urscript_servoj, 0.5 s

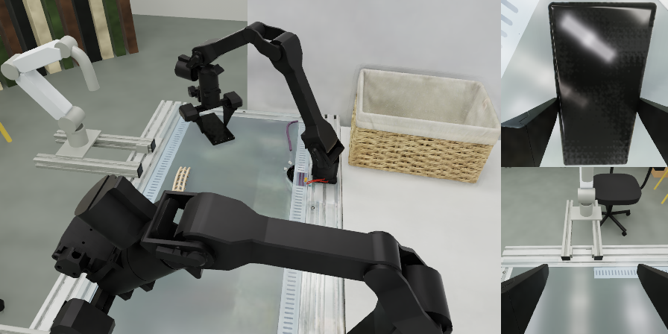R joints -1 70 74 -43 0 0, -354 -302 275, -77 0 -64, 1 100 0, 86. L joints -25 120 88 -60 0 29, -347 467 15, 3 -1 -100, 81 58 2, 70. Camera -80 -596 774, -11 76 -65, 99 14 1
servoj([-0.0101, 1.2168, 1.2828, -0.7571, -0.0042, -0.0031]) # right
rq_move(0) # right
servoj([-0.4362, 2.0938, 1.5416, -1.0504, 0.0034, 0.5103]) # left
rq_move(47) # left

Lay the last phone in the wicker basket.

servoj([-0.5063, 1.8455, 1.5247, -1.2480, 0.0050, 0.5026]) # left
rq_move(169) # left
